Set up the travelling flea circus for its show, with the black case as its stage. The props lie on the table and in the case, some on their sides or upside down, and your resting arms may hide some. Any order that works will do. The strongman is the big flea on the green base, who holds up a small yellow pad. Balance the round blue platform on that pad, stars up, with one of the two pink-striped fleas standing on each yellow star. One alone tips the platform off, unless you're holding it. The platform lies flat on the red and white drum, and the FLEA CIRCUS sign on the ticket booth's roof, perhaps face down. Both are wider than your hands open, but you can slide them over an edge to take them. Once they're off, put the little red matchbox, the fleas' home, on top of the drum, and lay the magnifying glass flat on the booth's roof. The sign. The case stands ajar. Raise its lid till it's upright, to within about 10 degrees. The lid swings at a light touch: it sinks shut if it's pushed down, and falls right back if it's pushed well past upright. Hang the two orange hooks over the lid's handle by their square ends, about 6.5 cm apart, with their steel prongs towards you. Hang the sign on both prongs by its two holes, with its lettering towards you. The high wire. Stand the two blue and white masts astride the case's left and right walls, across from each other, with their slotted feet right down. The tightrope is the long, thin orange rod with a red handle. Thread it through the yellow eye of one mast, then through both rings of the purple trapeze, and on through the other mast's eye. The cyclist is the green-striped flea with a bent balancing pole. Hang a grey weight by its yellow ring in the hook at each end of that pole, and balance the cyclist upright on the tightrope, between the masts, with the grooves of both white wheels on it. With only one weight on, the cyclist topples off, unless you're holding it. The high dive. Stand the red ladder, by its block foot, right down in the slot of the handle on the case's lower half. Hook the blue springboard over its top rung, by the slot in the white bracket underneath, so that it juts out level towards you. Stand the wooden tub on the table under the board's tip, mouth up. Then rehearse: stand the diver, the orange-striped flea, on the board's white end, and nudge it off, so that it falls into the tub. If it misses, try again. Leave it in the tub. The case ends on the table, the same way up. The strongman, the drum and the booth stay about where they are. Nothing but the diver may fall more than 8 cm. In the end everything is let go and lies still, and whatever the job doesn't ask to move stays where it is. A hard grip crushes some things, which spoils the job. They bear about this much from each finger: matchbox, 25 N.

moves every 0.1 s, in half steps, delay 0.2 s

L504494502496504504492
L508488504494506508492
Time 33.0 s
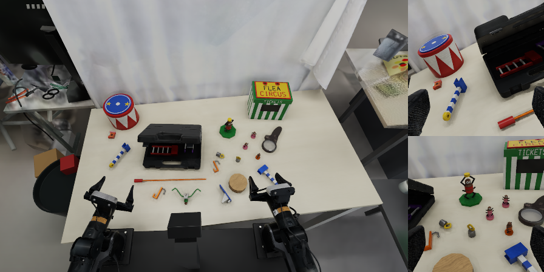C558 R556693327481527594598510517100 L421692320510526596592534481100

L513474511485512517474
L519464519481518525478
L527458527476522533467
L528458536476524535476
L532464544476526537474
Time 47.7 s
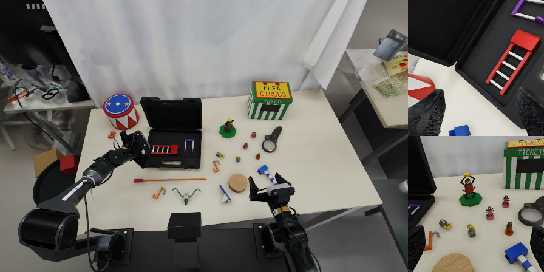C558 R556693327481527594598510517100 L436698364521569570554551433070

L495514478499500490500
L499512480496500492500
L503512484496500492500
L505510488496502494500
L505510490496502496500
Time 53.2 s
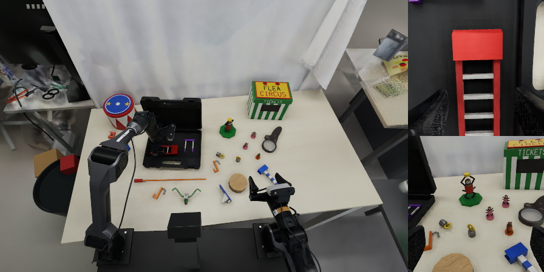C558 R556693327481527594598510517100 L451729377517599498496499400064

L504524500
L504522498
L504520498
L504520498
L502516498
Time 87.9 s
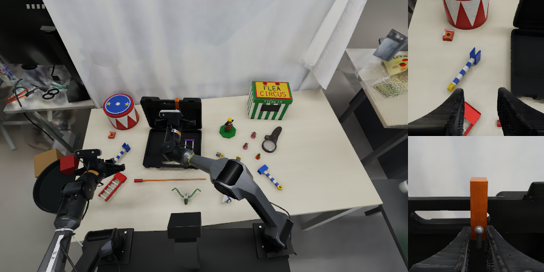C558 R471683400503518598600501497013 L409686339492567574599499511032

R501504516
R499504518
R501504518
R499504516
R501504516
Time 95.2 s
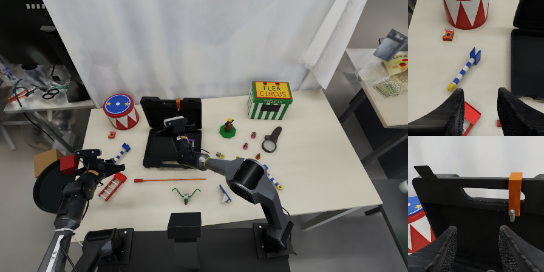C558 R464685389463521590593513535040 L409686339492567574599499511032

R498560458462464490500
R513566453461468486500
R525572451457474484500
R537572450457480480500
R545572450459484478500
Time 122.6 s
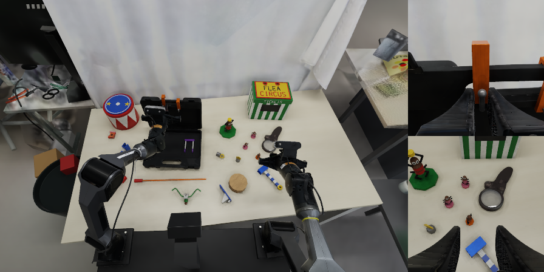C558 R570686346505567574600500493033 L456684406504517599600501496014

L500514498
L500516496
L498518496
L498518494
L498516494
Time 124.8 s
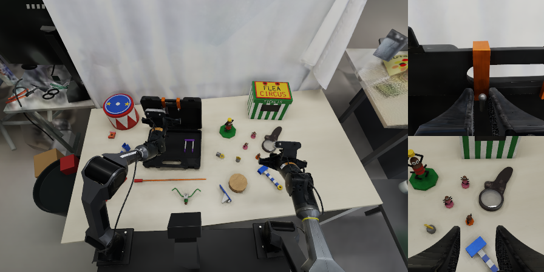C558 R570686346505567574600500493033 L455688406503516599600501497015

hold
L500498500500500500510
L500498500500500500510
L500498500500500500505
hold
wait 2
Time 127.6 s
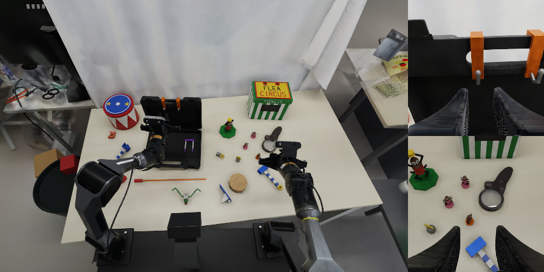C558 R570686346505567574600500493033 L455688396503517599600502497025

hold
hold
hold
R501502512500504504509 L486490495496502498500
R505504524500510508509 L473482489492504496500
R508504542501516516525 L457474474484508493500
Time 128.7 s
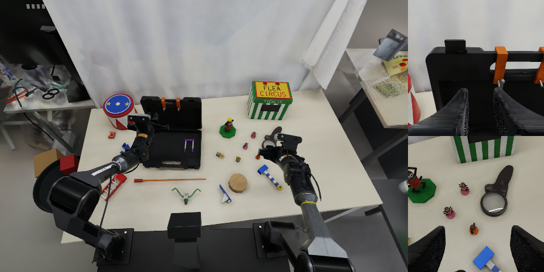C558 R571689355505569573598512482067 L445679389509524597600495492025

R513496549503516516500 L458502456480504499500
R511496551503516518515 L460508454480502501500
R513498557503520520515 L455512444480500501500
R515502565503522522507 L448512433478498503500
R511498549503518518500 L461512450482498501500
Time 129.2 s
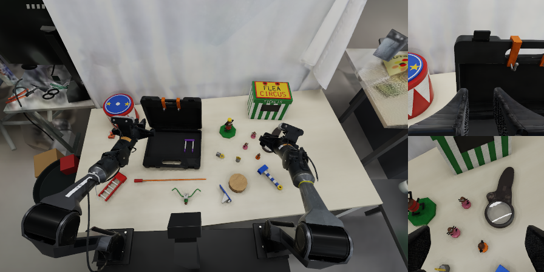C558 R573691366505569572592524470093 L435676378512536593599493490025

R513498549503516516500 L461516450482496503500
R513498553503518518500 L455520444480494503500
R515500563505522522500 L448524431476494505500
R511498549505518518500 L459520448482496503500
R513500549503518518500 L463524446482494503500
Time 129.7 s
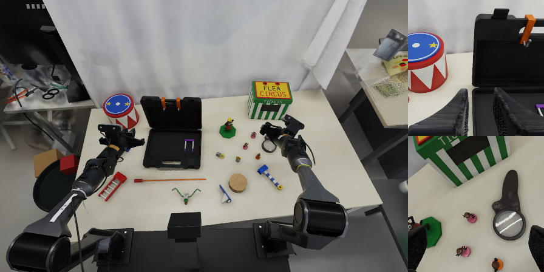C558 R575692376506570571584536458097 L426677366509546588600493493025

R515500555503518520500 L459526440480492503500
R517500563503522522500 L452528429478488505500
R513498549503516518500 L463524444482490505500
R513500551503518520500 L463528442480490503500
R515502557503520520500 L459530436480486503500
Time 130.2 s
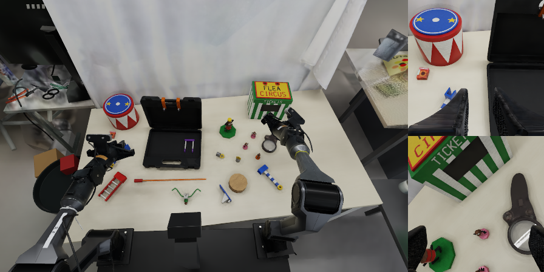C558 R577694387505570571571547448097 L418680354503555583600496499025

R515502563503522524500 L458532430478486505500
R518504571502526528500 L465528440480488505500
R520506579500528530500 L471524452484490503500
R515506561499522524500 L480518469488492501500
R515508561499524526500 L489514481492496502500
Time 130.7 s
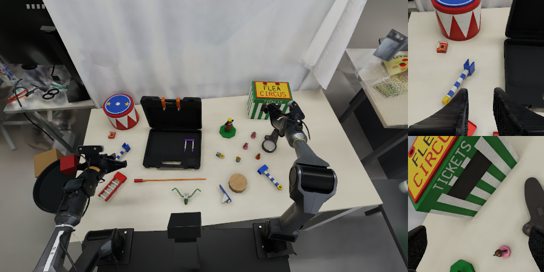C558 R579696400505569572555558440097 L410684342495564577600500507025

R516510567499524528500 L494510492494498500500
R517508553499520522500 L494508494
R517508553497520522500 L496506496
R517508561497522526500 L498506496
R514506545497516518500 L498504498
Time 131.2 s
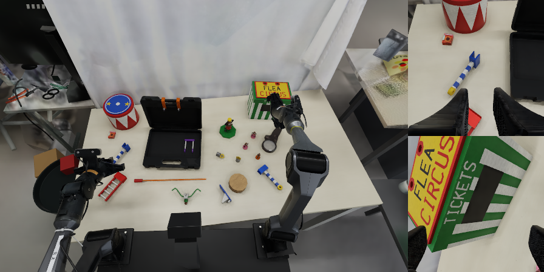C558 R582698414505569572532567433097 L409685339493566575600500509025

R514508541497516518500
R514506539497514516500
R514504541497514516500
R514504535497514514500
R512504529497512512500
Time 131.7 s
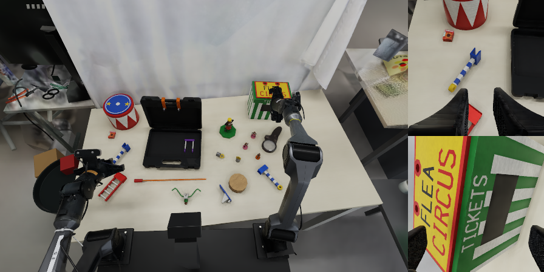C558 R583700425504570571513570430097 L408686339493567574600500510025

R511502523497510510500
R511502517498508508500
R511500513498506506500
R511500511498504504500
R511500513498504504500
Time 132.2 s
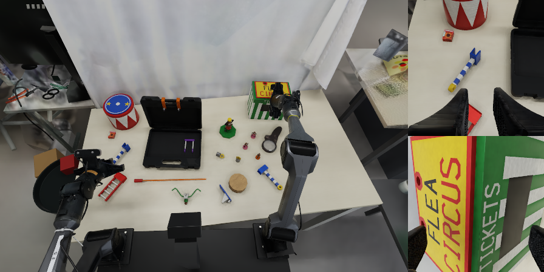C558 R584701431503570571501571430097 L408686339493567574600500510025

R509500513498506506500
R508500508496504504500
R506498502
R506498498
R506496496
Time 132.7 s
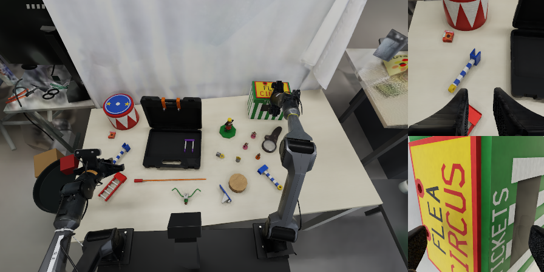C558 R585702434503570571495571430097 L408685339493567574600500510025

R506496496
R506498496
R506498496
R504498498
hold
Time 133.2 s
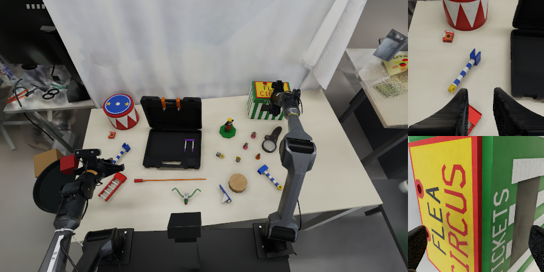C558 R585702434503571570496570429097 L408685339493567574600500510025

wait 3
R500502500
R500506500
R500512500
R498516500
R500518500
R498522500
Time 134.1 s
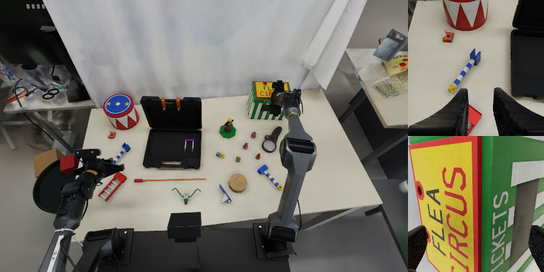C558 R586702434503572570496570428097 L408685339493567574600500510025

R498522500
R498522502
R498520502
R496520502
R496520502
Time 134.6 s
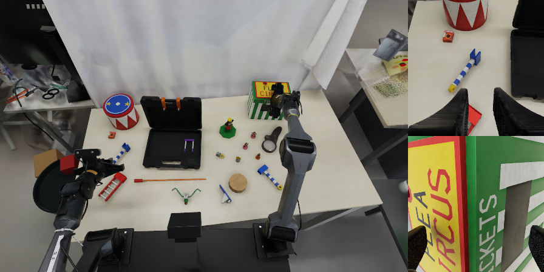C558 R586705433503572569496569428097 L408685339493567574600500510025

R496518502
R496516502
R496516502
R494516500
R494516500
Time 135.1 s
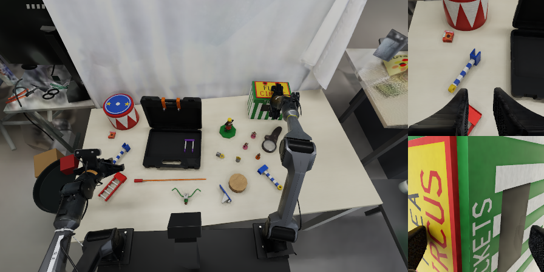C558 R586707433504571570497570429097 L408685339493567574600500510025

R494516500
R494514500
R494514498
R494514498
R500500500500500500500
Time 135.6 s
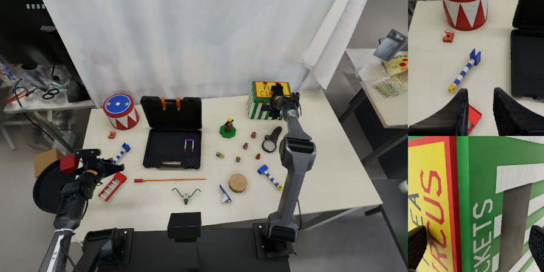C558 R586707434504571571497571429097 L408685339493567574600500510025

R500500500
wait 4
R500502498
R500504498
R500504492
R501504484
R499504476
R500504468
R500504466
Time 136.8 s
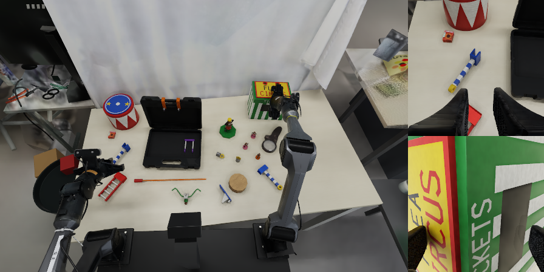C558 R586707433504570571497571430097 L408685339493567574600500510025

R500504464
R502504466
R504504468
R505504474
R505504476
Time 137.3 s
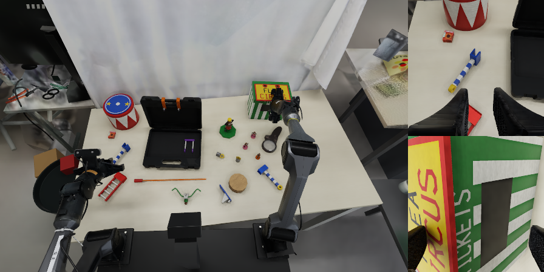C558 R585707427504570571497571430097 L408685339493567574600500510025

R505504476
R505504474
R505504478
R505502480
R505502486
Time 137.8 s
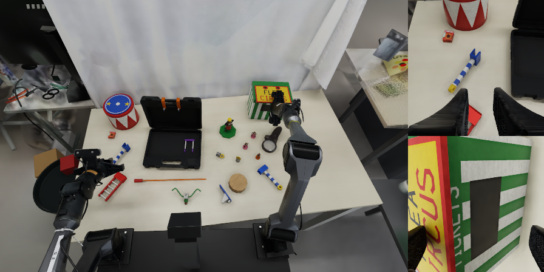C558 R585707424504570571497571430097 L408685339493567574600500510025

R505502488
R504502492
R504502492
R500500500
hold
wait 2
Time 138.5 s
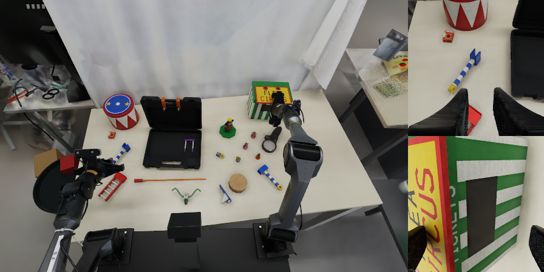C558 R585707423504570571497571430098 L408685339493567574600500510025

hold
hold
hold
hold
R500496500
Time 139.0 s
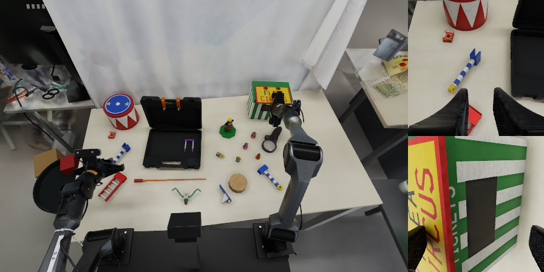C558 R585707422504570571496571430098 L408685339493567574600500510025

R500492500
R498480500
R498470500
R499462490
R499454482
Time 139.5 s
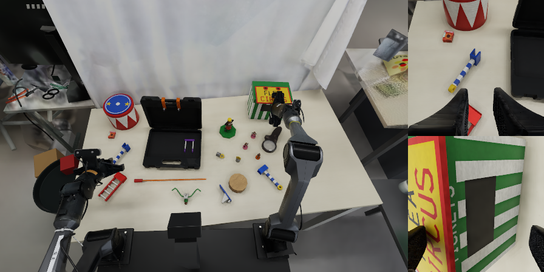C558 R585707422504572570496570429098 L408685339493567574600500510025

R500452464506498498500
R501456448508500498500
R509464448510502497500
R518466461514506495500
R537468488523508489500
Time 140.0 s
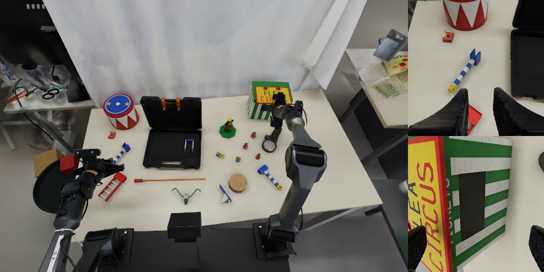C558 R584703414503574568497568426098 L408685339493567574600500510025

R550470509527512485500
R557470523531512484500
R555470527531512484500
R549474527531508484500
R543478524529506486500
